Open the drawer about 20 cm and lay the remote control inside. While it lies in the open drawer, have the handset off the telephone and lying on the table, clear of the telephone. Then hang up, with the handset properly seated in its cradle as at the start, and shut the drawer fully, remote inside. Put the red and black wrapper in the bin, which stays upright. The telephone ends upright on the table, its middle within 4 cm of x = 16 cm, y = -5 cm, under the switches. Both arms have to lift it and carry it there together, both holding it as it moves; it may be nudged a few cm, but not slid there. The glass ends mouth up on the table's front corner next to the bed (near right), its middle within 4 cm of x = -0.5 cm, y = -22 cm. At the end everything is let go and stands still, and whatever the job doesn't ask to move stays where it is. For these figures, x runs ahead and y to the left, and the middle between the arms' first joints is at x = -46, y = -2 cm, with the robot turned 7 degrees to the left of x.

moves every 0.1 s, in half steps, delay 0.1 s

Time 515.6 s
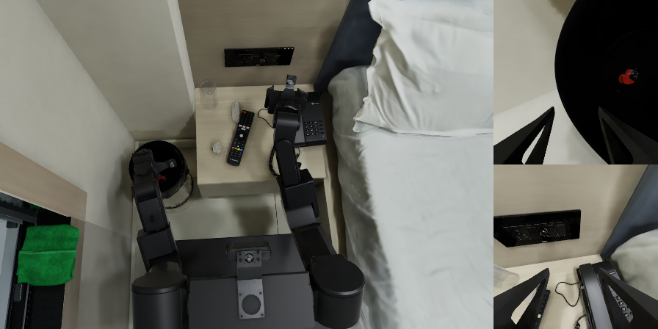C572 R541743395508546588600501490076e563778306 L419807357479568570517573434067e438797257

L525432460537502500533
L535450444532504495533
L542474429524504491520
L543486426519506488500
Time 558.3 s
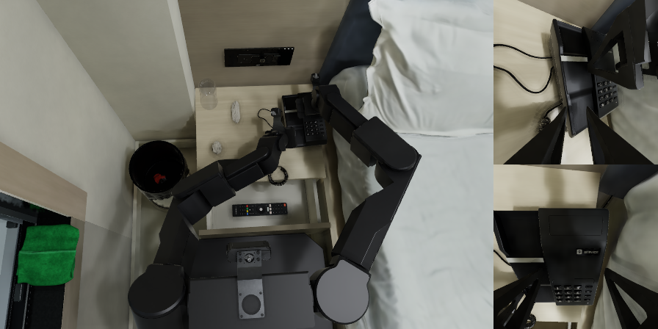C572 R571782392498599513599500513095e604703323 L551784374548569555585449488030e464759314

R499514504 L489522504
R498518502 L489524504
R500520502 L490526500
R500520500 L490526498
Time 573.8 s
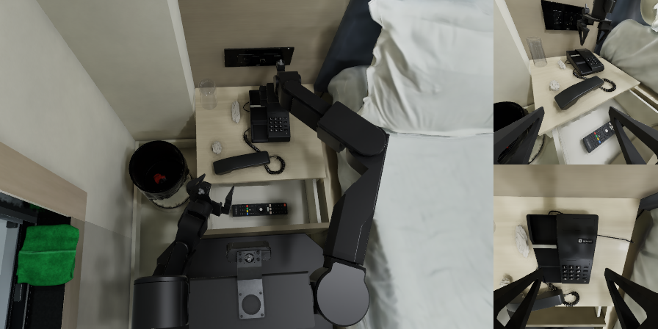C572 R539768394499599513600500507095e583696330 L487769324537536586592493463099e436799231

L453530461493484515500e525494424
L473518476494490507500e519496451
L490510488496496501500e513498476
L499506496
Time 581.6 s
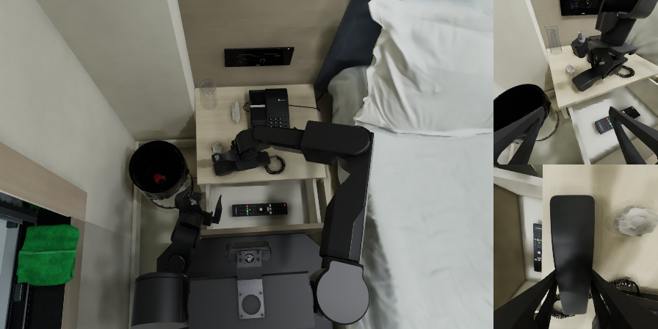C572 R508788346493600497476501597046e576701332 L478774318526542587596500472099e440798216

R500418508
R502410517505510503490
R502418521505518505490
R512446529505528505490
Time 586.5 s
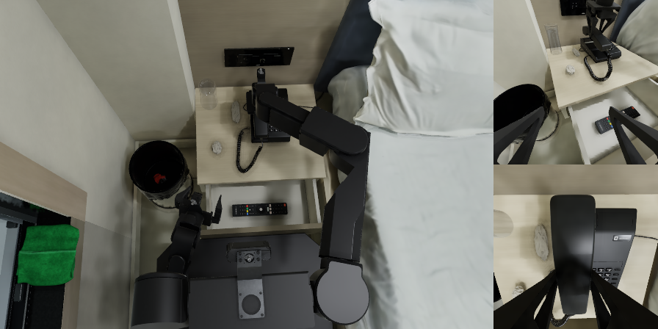C572 R523773391499598521600500505046e574702333 L478774318526542587596500472099e440798216

R506530499
R508526502500502502490
R508520502
R508518502
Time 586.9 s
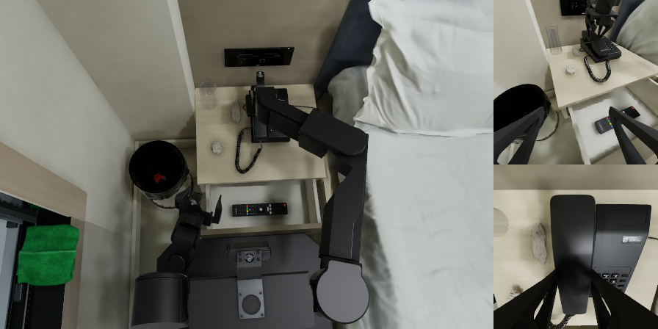C572 R522778391498598521600501506046e575705333 L478774318526542587596500472099e440798216

R510514502
R512514501
R511514498498502498525
R511512498498502498525
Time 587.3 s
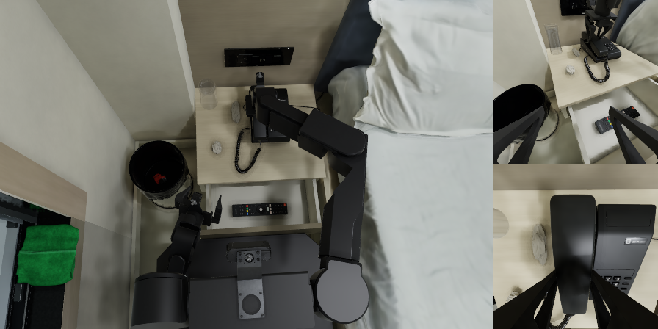C572 R522778391497598522600502506048e575706333 L478774318526542587596500472099e440798216

R509512498498500498520
R508510500
R508508500
R508506500
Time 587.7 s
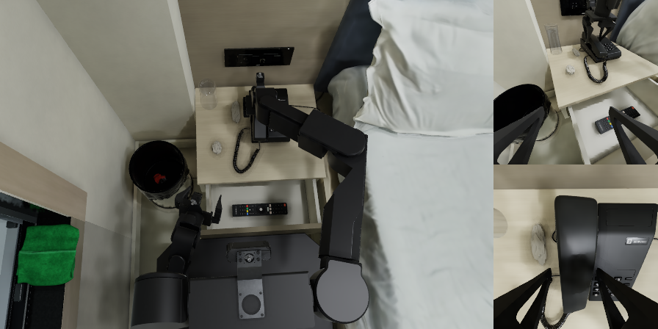C572 R522779391497598521600502506069e575706333 L478774318526542587596500472099e440798216

R506506499
R506494499 L502504490
R506482499 L506508483
R502456498502498500500 L511518457
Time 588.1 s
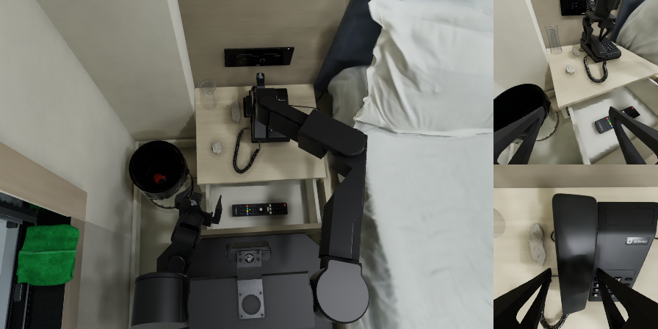C572 R522780391497598521600502506069e575706333 L478775317526542587596500472099e440797214

R500430500 L522522439
R502438502505498503500 L519518451
R504448501507494506523 L519516453
R505456489507490508523 L519512451
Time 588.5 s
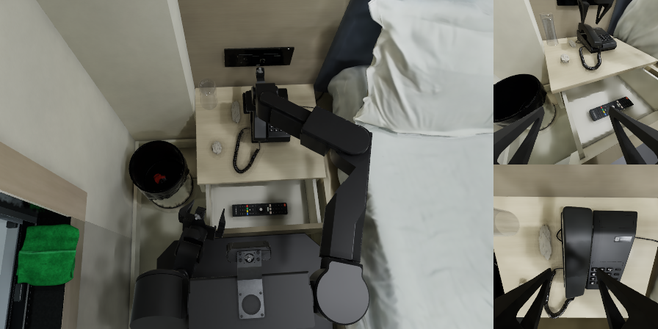C572 R522771391497597522600501508074e576700332 L481779307525543587596500472099e442792199

R503444486508488508513 L526530428
R497438487514484511500 L528532428
R495448485516482512500 L525526434
R497460475514480511500 L525528432
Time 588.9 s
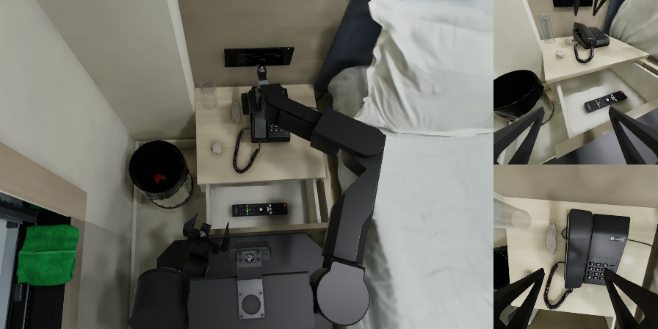C572 R522764388490596528599506516092e583698330 L485782295525541588596501472099e444784184

R499458477516480512500 L525536432
R497454477517478514500 L525542432
R498454479515480514500 L524548438494500501500
R499454475518480512500 L521562449494502501500
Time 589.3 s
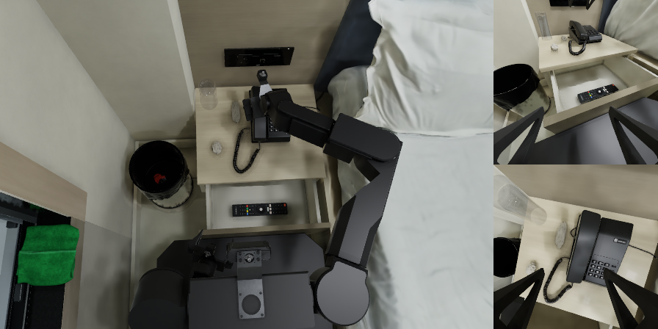C572 R522759384478591534595511531092e593697327 L489786283525540588596501472099e446772170

R497450477520478513500 L519574459494502501500
R497456475514482511500 L514572466493502503500
R501452478517480514500 L510576474493502503500
R498446473523474515500 L507580485
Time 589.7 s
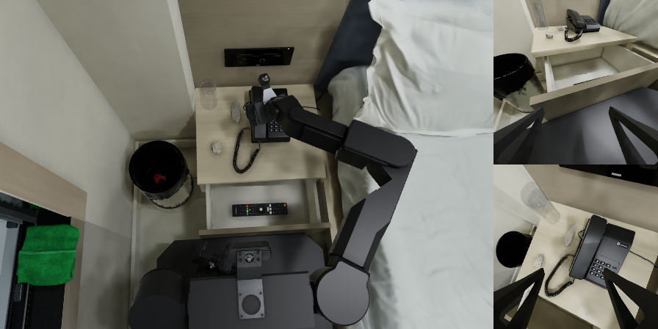C572 R521753380466586539588514545092e601697323 L491796276525540588596500473099e446766165

R506460481514486511500 L504564493495502503500
R503464478514484511500 L500546498
R494454472519476514500 L497530503
R501446466523472517500 L497522503
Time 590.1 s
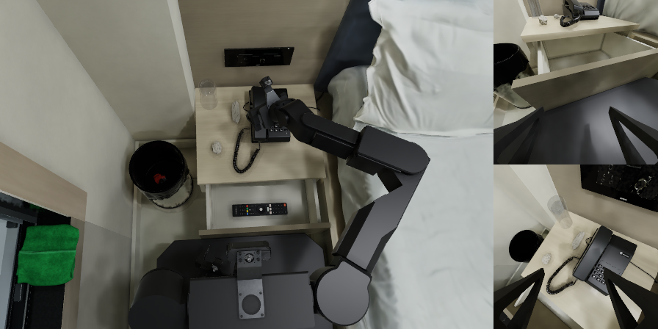C572 R519746376453577543579515559092e609698319 L493805274526542587596500472099e446766165

R507450469523474517500 L498518502
R505454466521476515500 L495508505
R500456463519474514500 L497508505
R499454465521472517500 L497508505
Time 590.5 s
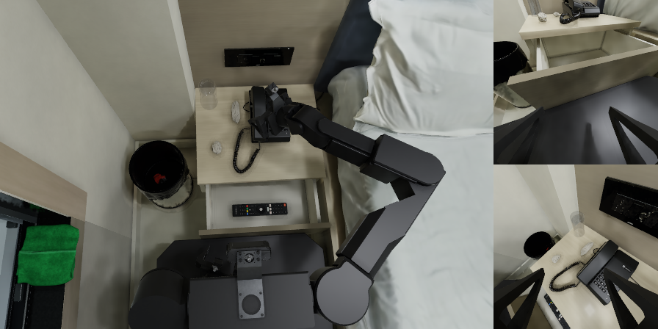C572 R519738370436564543564513576092e617699313 L493807274525543587596500472099e446767166

R504454470521474517500 L498506502
R510472482512488509500 L498504500
R507472485512490509500
R499468477514484511500
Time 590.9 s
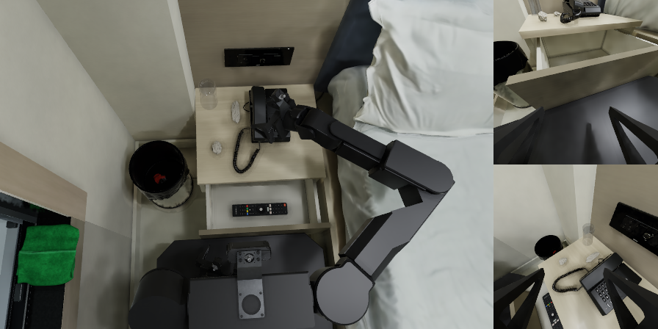C572 R519731365425553539551509586092e623700308 L493808275525543587596500472099e446768166

R504470480512486511500
R508480490509492506500
R506482491507494506500
R504480491507492506500
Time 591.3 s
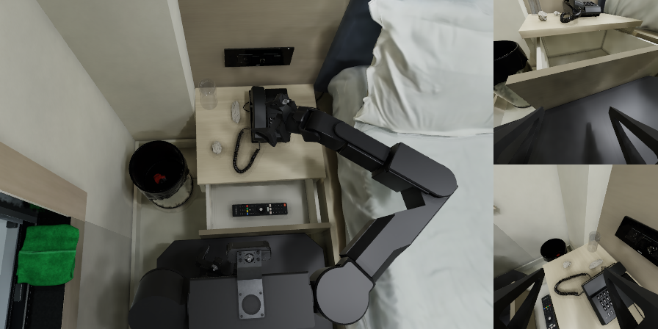C572 R518727361418546535542506591092e625700307 L493808275525543587596500472099e446768166

R508478493509494506500
R507480495509494506500
R509484498507496504500
R510484500505498503500
